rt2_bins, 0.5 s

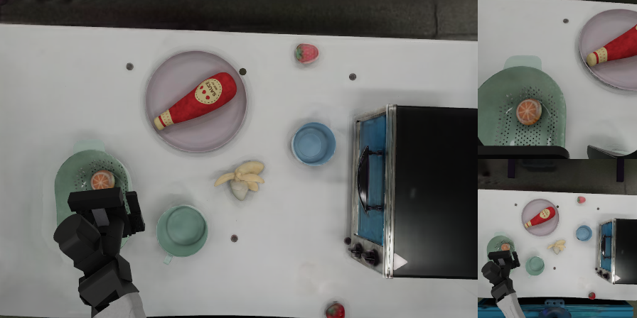R 416 269 153, 62 11 -78, 13 -99 -4, 70. Camera 516 27 1046, 2 -2 -100, 2 -100 2

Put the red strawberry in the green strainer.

0 97 79 130 126 134 124 16
